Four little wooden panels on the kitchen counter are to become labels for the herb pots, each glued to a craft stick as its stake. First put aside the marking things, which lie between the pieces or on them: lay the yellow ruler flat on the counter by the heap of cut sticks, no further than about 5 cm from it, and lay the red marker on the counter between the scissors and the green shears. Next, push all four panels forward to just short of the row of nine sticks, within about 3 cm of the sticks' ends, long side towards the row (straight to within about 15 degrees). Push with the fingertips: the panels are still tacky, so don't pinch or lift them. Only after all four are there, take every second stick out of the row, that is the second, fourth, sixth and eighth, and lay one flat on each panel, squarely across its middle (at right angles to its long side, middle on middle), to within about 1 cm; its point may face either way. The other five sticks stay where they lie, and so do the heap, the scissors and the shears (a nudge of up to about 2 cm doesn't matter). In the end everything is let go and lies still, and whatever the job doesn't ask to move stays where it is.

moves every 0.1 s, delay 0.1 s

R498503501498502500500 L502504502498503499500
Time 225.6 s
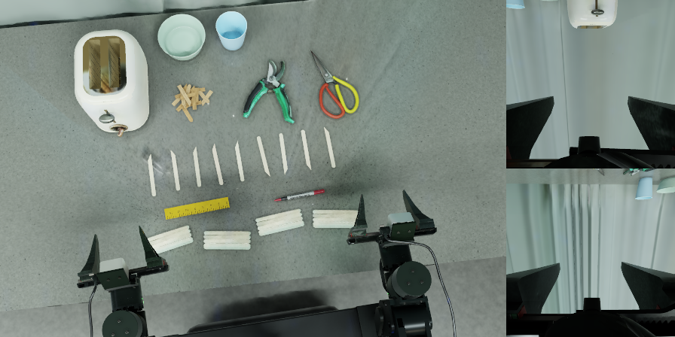C577 R567768297488514598401500488083 L437760277480506598402499480084

R495506501495505500500 L505507503496506499500
R492510503492510500495 L510514507493511499500
R491511504491514500495 L513517509492515499500
R492512505490517501493 L515518510491517500494
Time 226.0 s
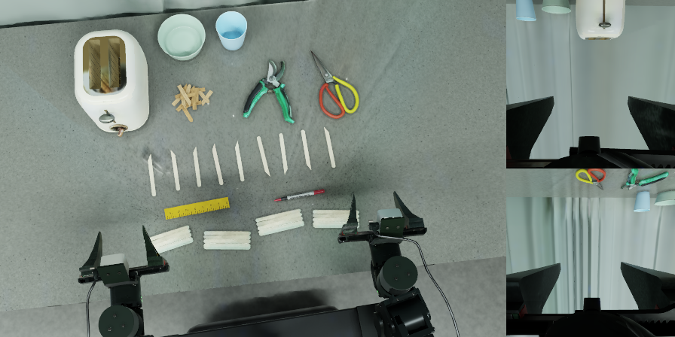C577 R562774298495527596400501494079 L439766279490516598401500490084

R492510505490519502495 L517518511491519501494
R490511506490519503494 L517517511491519502493
R489513505490519504500 L516514511492519503500
R489516504490518505494 L516515511492519504495
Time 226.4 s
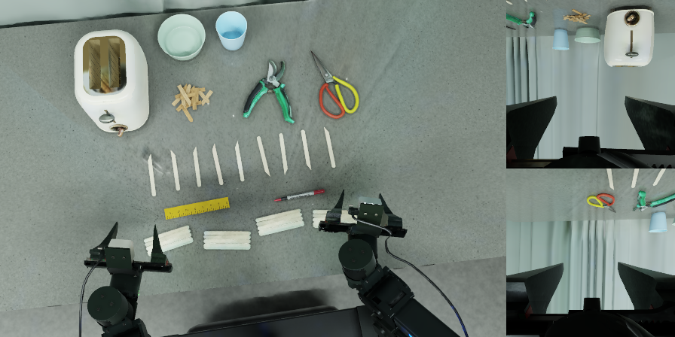C577 R557779300514542589401502514072 L445775283512531594401501512076

R489518503489518505495 L515517511492519504500
R489519503489518505493 L515518512492518505495
R489519503489518505495 L515518512492518505500
R489520502490518505493 L515519511492519506495
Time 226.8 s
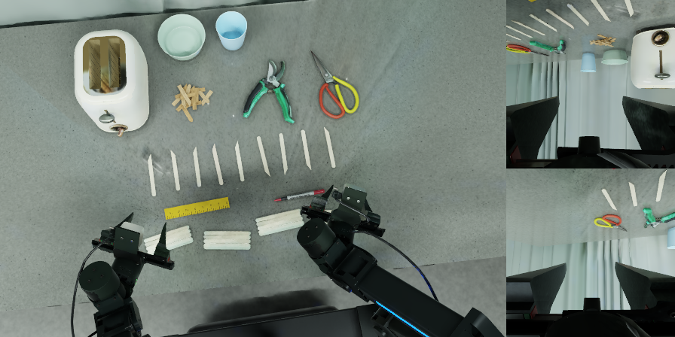C577 R551786302528557577406500534064 L450783287530544585406501533070

R489520501490518505495 L516520510492519506500
R488522501489518506493 L516522509491519506500
R487522501489518506500 L516522509491519506500
R487523501490518506493 L516523508491519507495
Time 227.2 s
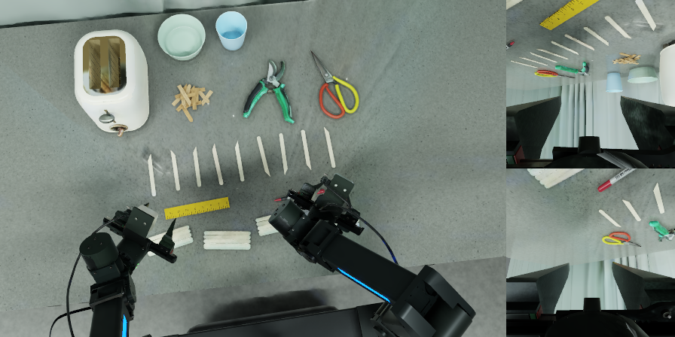C577 R545793304539568562416499554056 L454791291544556570415500553067

R488523500491518505495 L517523507492519507495
R488523500491518505493 L516524507492519507494
R487523501492518505495 L515525507492518508500
R488523501493518505493 L515525507492518509495
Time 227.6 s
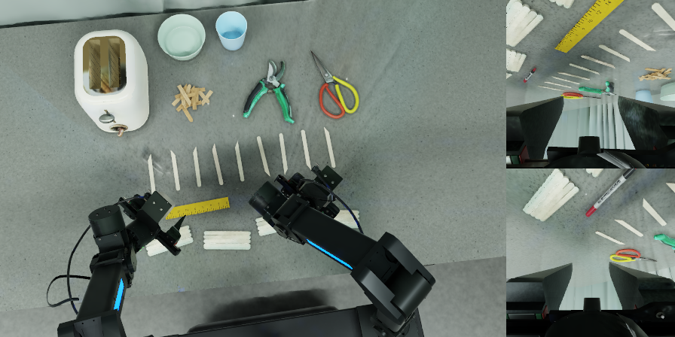C577 R538802306543578545430498571047 L460799296552567553430499571060

R489522500493518505495 L515525506492517509500
R491521499494517504494 L513524505492517509500
R492521498494516504500 L512524503493516509500
R494521497494515504500 L510523501494516509500
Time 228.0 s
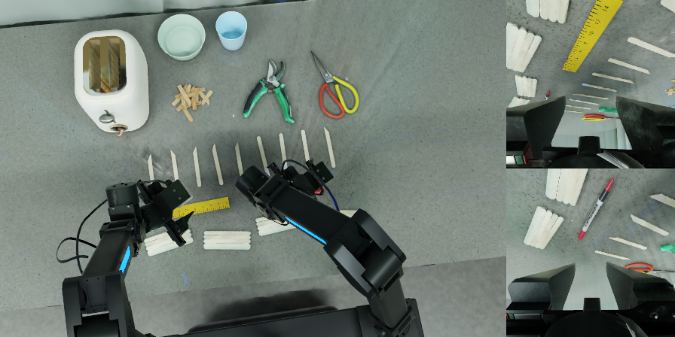C577 R532809308544584531446497584040 L465807299553577536446498584057

R496520498494514505500 L508523500494515508500
R499519497494513505500 L506522499494514508500
R500519497495513505500 L504522498494513508500
R501518496495511504500 L503520496495512507500
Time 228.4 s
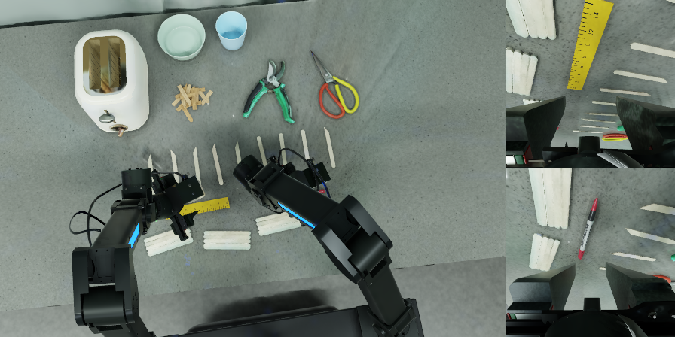C577 R530815309541589520460497592040 L467814301550583524459498591057

R502516496496510504500 L502518495496511506500
R503511496497506502500 L502512495497508503500
R503510496497505501500 L501511495497506503500
R504510496497505501500 L501511495497506503500
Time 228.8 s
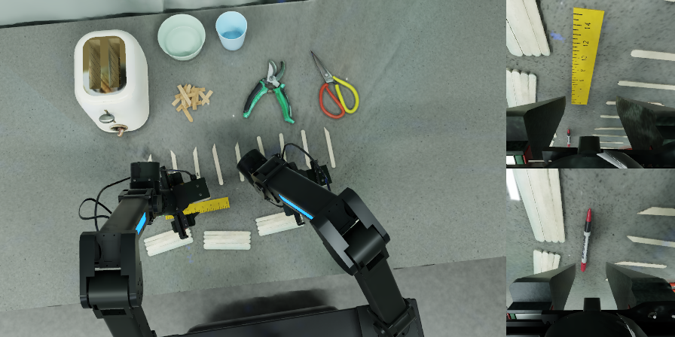C577 R529820309536592514471497596040 L467819301545588517470497595057

R505510496497505500500 L502511495497506503500
R504510496497505501500 L502510495497506502500
R504510495497505501500 L502510495497506502500
R504509496497504501500 L502510494497505502500
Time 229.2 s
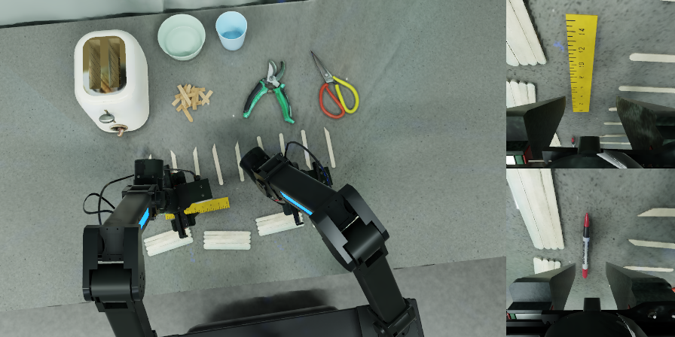C577 R529822309533594510477498597040 L467822302543589513477497597057

R505509495497503500500 L501509494497504502500
R505507495498502499500 L501507494497503501500
R505505495498501498500 L501505495497502500500
R505503495498500497500 L502504494497501500500
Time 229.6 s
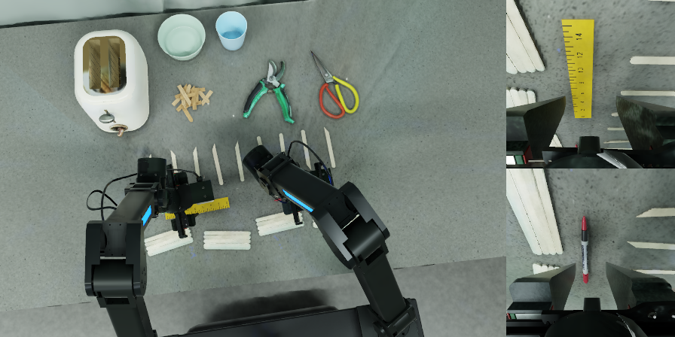C577 R530824309531595509480497598040 L467823301541591511480497598057

R505503495498500497500 L502503494
R505503495498500497500 L502503494
R505503495498500497500 L502503494
R504501495498500498500 L501503496
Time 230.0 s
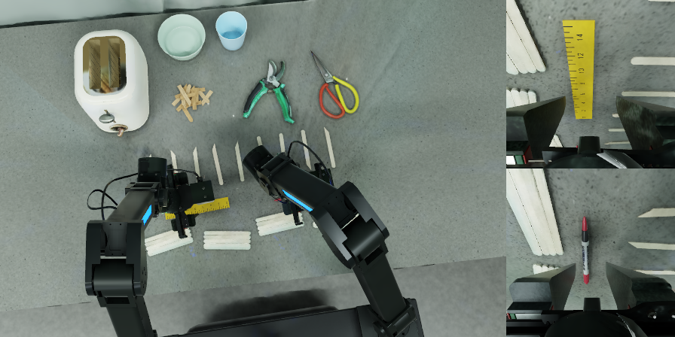C577 R530824309531595508480498598040 L467823301540591511480497598057

R503500497 L501502497
R502500499
hold
hold
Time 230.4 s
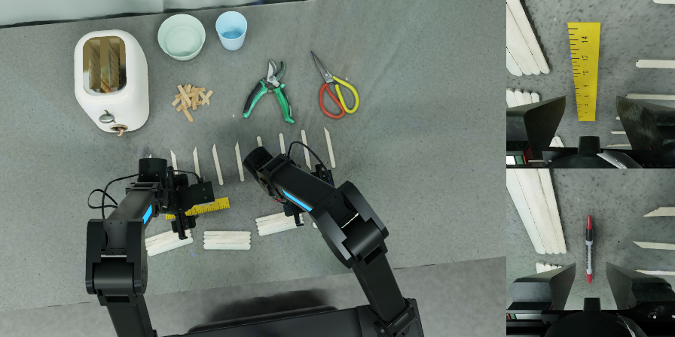C577 R531825308533594507480500598040 L467824300541591509480499598057

hold
hold
R500505500 L501504500
R501510500 L501508500
R500509500 L500507501
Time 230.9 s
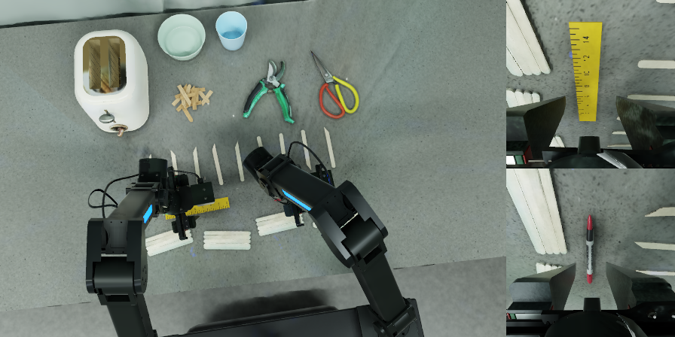C577 R531826308533594506480500598040 L468826300541591508481500598057

R499508501 L500506501
R499507502 L500506501
R500507501 L500506501
R500507501 L500506501
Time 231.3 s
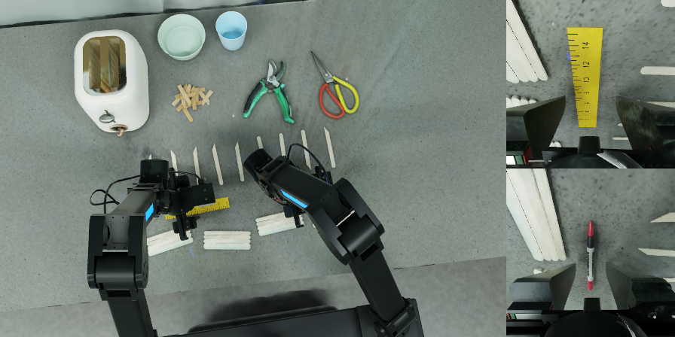C577 R531828308533594506480500598040 L468828300541591509481500598057

R500507501 L500506501
R499507501 L500506501
R499508501 L499506500
R499508500 L498506499
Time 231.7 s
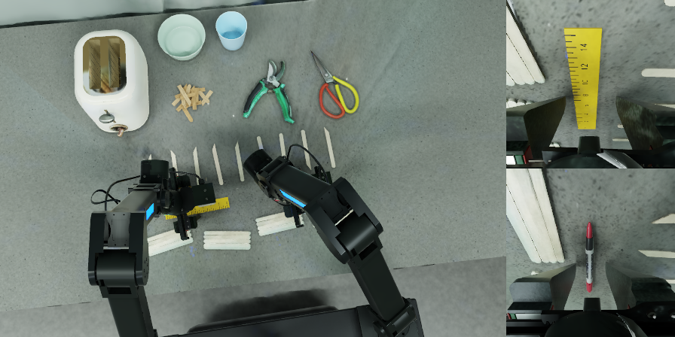C577 R531829308534594507480500598039 L468829300543590509481499598057

R498508499 L497506499
R497508499 L496506498
R497508499 L496506498
R497508498 L496506498
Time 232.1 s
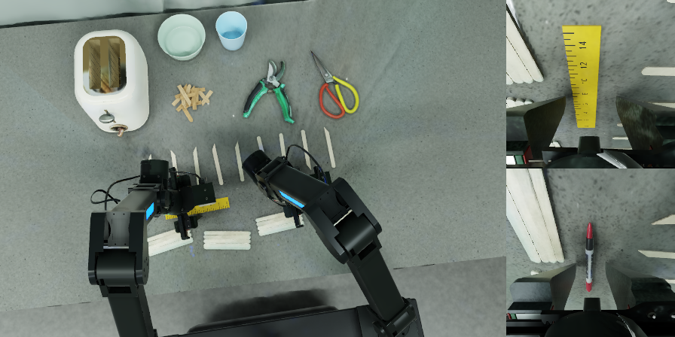C577 R531829308535593508479499598039 L469829301544589509481499598057

R497508498 L496506498
R498508498 L495506498
R498508498 L496506498
R497508499 L495506498
R497508499 L495506498
R497508498 L496506498
R498508498 L496506498
R497508498 L496506498
R497502498499501502492 L496503498500500503491
R497497498499501502492 L495499498500500503491
R498498498498501502464 L495500498500500503460
R499498497498501502468 L496501499500500503460
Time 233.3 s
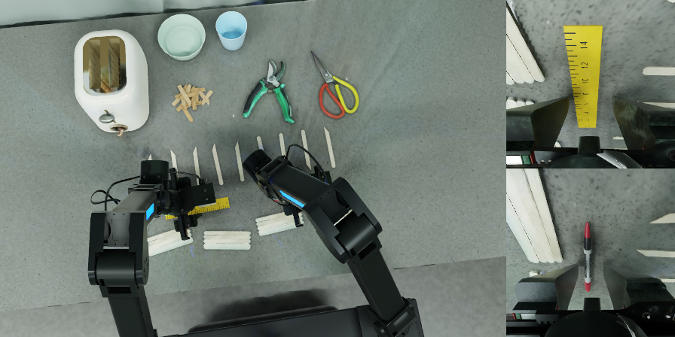C577 R531829308535593508479499598025 L469829300543590509481499598043

R498499499499501502482 L497500500500500502464
R498499500500500502492 L497500500500500502476
R498499500500500502492 L497501499500500502476
R498499500500500502492 L497500500500500502476
